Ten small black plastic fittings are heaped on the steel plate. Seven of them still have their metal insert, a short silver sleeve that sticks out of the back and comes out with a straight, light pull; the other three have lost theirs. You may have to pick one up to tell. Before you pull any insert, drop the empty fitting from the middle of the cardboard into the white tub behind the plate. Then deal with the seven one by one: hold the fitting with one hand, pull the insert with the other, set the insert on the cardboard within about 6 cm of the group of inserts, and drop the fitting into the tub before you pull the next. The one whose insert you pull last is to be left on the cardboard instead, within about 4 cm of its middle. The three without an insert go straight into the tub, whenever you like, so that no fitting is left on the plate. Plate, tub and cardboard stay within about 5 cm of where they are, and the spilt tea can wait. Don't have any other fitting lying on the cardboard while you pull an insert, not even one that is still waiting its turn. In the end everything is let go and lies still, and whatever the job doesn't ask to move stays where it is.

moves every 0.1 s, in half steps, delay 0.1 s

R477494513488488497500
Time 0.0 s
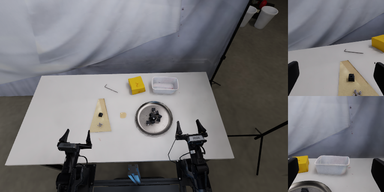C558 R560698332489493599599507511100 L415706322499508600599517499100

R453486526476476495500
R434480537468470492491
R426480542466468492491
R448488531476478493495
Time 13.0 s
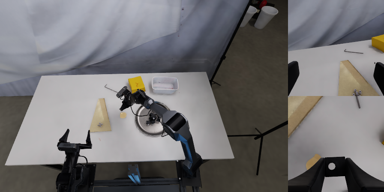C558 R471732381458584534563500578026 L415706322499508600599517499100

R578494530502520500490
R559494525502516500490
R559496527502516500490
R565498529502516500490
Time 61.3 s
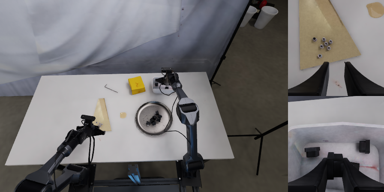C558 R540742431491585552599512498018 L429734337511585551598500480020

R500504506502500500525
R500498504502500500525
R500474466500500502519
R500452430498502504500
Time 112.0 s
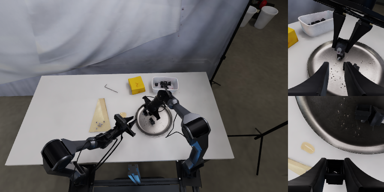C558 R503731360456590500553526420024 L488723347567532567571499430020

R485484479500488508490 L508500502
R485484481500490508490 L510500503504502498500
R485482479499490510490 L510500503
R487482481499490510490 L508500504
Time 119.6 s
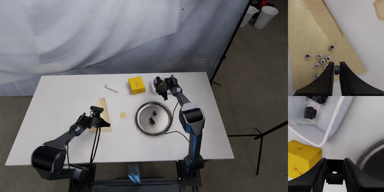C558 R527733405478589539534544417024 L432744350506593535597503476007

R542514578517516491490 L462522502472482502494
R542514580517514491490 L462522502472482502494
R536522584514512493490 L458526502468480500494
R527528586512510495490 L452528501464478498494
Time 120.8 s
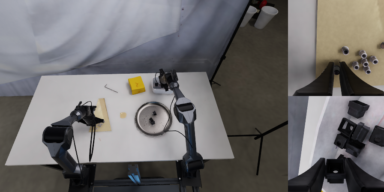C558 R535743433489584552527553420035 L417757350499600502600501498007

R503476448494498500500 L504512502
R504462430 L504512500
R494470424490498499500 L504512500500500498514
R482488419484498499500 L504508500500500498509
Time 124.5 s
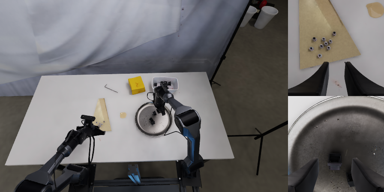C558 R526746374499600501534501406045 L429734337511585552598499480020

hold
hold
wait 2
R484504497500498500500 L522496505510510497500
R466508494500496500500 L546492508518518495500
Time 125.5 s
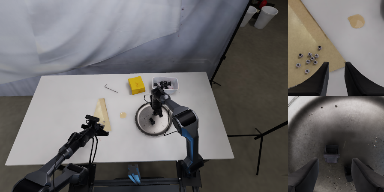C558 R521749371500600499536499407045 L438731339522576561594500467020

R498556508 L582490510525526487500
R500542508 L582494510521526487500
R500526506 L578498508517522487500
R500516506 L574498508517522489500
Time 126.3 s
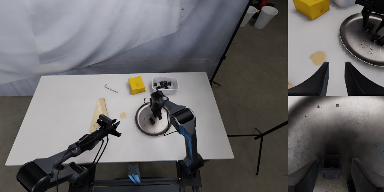C558 R521758371499600499536500407045 L463726344548554569583499444020

R500508504502500500460 L554502503510512493500
R502506502500500500460 L552498507511510491500
R502502502500500500469 L548496509508510492500
R502502500500500500477 L546496508508510492500
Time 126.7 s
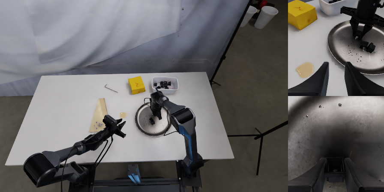C558 R521759372499600500536500407024 L471726344555547569578499438020

R500470498500498502477 L542496506508508492500
R498440496500498502477 L540498504508508492500
R498436498 L532500504506506494500
R481426487499490514490 L528500505504504496500
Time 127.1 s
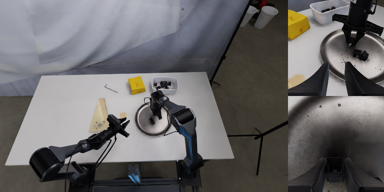C558 R521756372499600500536501407024 L477724345560541568575499434020

R465426474499482526490 L528502505504504496500
R465440474499482526490 L524504503504504496500
R462444468498480530490 L524502505504504496500
R456444462498476532490 L526502505504504494500
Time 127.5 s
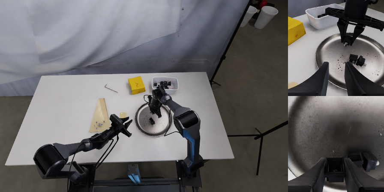C558 R516746369487599500542506409024 L481724346563537568574499432020

R448438455500472538490 L528500505504504494500
R444434455502470540490 L528502503504504494500
R462452466502478530490 L522504501
R467456472505482526490 L518504501502502498500
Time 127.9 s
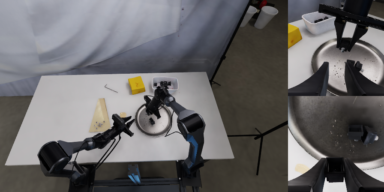C558 R508738363468595498551515415024 L485723347566533568572499431020

R471460474505484524490 L516504503502502498500
R471460476505484522490 L514504503
R473464481505486520490 L512504503
R479468483505488518490 L514506501502502498500
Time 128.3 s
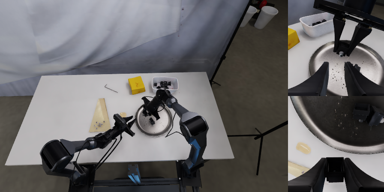C558 R503733359457590496556523420024 L487722347567531568571500430020

R483472485505490514490 L514506503
R485474489505490512490 L512506503
R486476491505492512490 L512506503
R490480491504494508490 L508506502500500500500
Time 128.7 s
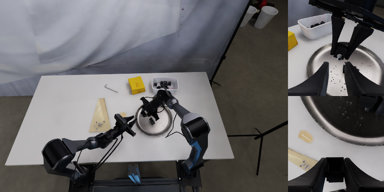C558 R500730357451587495558528423024 L488722347568530567571500429020

R490480491504494508490 L510506503500502498500
R488478493504494508490 L514506503502502496500
R488478491503494510490 L514506503
R492482494504496508490 L510506501
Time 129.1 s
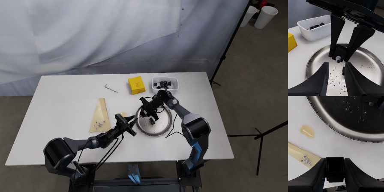C558 R499728356448585494558530425024 L489722348568528567570500429020

R496486496504496504490 L508506498
R498488498 L506508498
R498488500 L506508498
R498488500 L506508498
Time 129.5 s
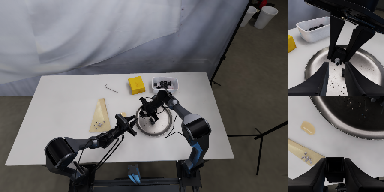C558 R498728355447584494558531425024 L490722348569527567570500429020

R498490500 L504506500
R498492500
R498494500
hold
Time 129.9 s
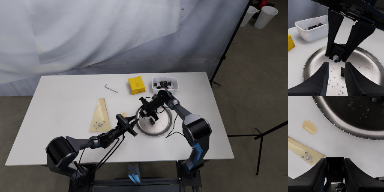C558 R498727355446584495559533426024 L491723348569528567570500428020

hold
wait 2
L508506508502498498500
L515512517504498496500
L521514521506498494500
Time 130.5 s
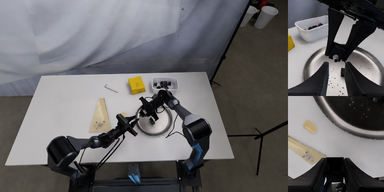C558 R498727356446584495559533426024 L491723348569527567570499429020

L523512521506498496500
L521508519
L521506519
L513502513
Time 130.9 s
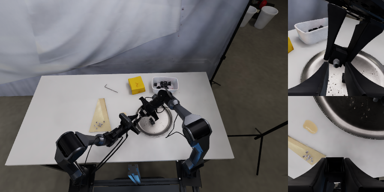C558 R498726356446584495559533426024 L495726352569524569571500429020

L508502506
hold
hold
hold
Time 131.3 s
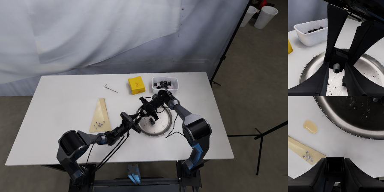C558 R498726356446584495559533426024 L496726353569524569571500429020

L500500498500502500479
L500500498500502500479
L500500500500500500492
L498500500500500500494
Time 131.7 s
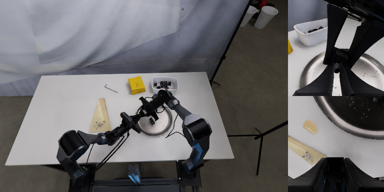C558 R498726356446584495559533426024 L496726353569524569571500429007

L494500496500500500494
L491498489500500500494
L487496487
L485496485
L483496483
R504502502 L483496483
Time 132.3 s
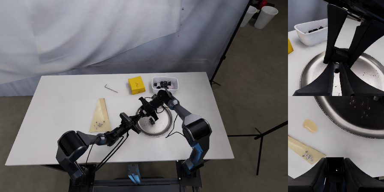C558 R497726355446584495559533426024 L495726352569524569571500429007

L487496485
L492494492
L496492494
L496492496
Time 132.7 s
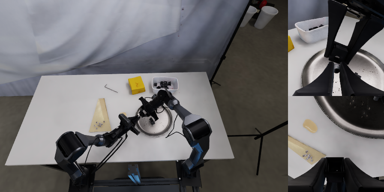C558 R498726355446584495559533426024 L494726351568525569571500429007

L496492496
L496492496
L498492496
L498496496
hold
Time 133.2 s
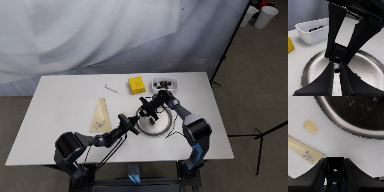C558 R498726356446584495559533426024 L493725351569524569571500429007

hold
hold
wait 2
L473504489494498506493
L445508477487494511493
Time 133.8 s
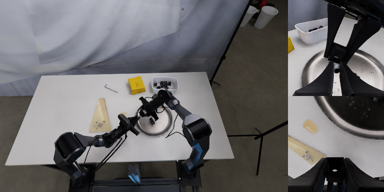C558 R498726356446584495559533426024 L493725350569524569571500429007

L439512477485494513493
R519504523502508496490 L437528487479490519493
R537506548506516492490 L438536499475488523493
R547508561509520488490 L440538501475488523493
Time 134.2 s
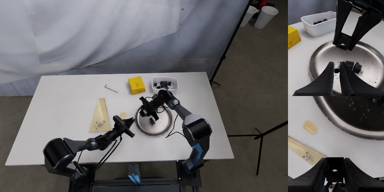C558 R499727356447584496558533426024 L485725346565532569573500432007

R552508571511522487490 L436542503471486524493
R554510577513522487490 L432544500469486524493
R544510568511520489490 L442538501473488523493
R546510569511520489490 L444536501471488520493
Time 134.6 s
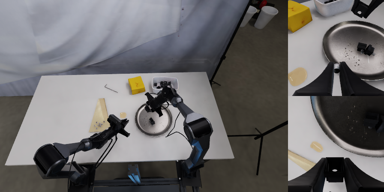C558 R508728366452588506552533422024 L475730346555549568578499437007

R548510573511522487490 L442532503471486522493
R545510566511520489490 L450526505475486519493
R548510569511520489490 L450526503473486519493
R550510573513520489490 L448524503473486517493
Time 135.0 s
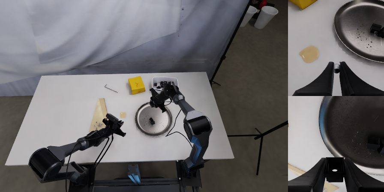C558 R515729375459590514547534418024 L466735346545564563582500442007

R550508573513518489490 L448522505473484517493
R552510575513520489490 L448522505473486517493
R554510577513520487490 L450522505471486516493
R556510579513520487490 L450522503471486516493
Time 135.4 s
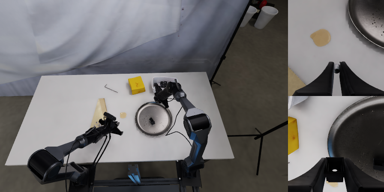C558 R523731386466591523541536416024 L459738346534575557586500449007

R558508581515520487490 L452524501469488514493
R560508581515520489490 L452528499467486514493
R558508581517520489490 L452530497467486516493
R558508581517518489490 L454530496465486516493
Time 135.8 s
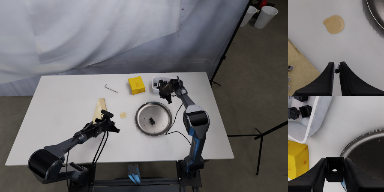C558 R532733397475592531535539415024 L452741346525584548589499455007

R558508581517518487490 L452530497465486516493
R558508581517518487490 L452530497467486516493
R558508581517516489490 L450528497465486516493
R558508581517516489490 L450528495465484516493
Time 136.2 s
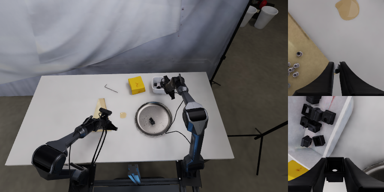C558 R541735408485590540530543415024 L446744346516592535592499461007

R554506579517514489490 L452526495465484514493
R544514580515512491490 L448530493461484514493
R533522586512510493490 L444532493457482516493
R521520565510508497490 L456526494465486512493
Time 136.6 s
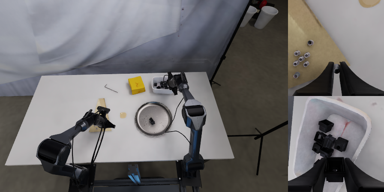C558 R549737420492588547527547416024 L440747346508598520595499469007

R509526561506504498490 L462540492469488510493
R501530562506502498490 L464556492472490508493
R499522550 L472562493478492507493
R501516524 L480556493486496505493
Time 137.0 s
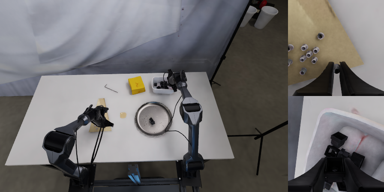C558 R551742431494586550526550417024 L435753346503600507597499475007

R502506508500502500519 L488536495492498504493
R502500504500502500519 L490522497496498504493
R499484478498502500516 L488514495494498504493
R497470452496500500500 L488512493494498504493
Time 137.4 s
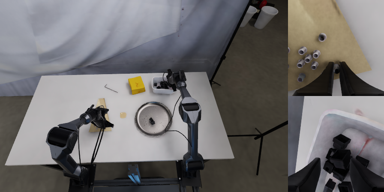C558 R551743432494586550526550417041 L434757346502600504597499476007

R496458430494500500500 L488512493494498504493
R493464452 L488512493494498504493
R479480451494496500500 L490510493496498502514
R467500440488494499500 L494506496496498502508
